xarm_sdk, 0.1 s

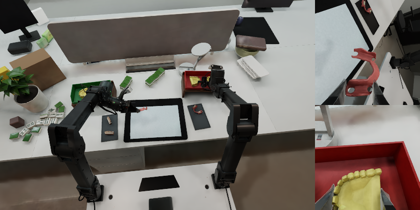R 547 -376 111, 76 -20 -62, -25 -97 1, 58. L 342 82 172, -10 -83 -54, -47 -44 76, 33. Camera -86 -1 887, 53 -3 -84, -9 -100 -2
right.set_servo_cartesian([547.0, -376.4, 111.4, 179.5, -52.0, -14.1])
right.set_gripper_position(561)
left.set_servo_cartesian([341.9, 82.4, 171.8, 125.4, -20.3, -20.5])
left.set_gripper_position(323)

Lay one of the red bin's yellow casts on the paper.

right.set_servo_cartesian([529.8, -351.1, 135.8, 179.9, -53.3, -11.2])
right.set_gripper_position(513)
left.set_servo_cartesian([341.9, 82.5, 171.7, 125.4, -20.3, -20.5])
left.set_gripper_position(280)
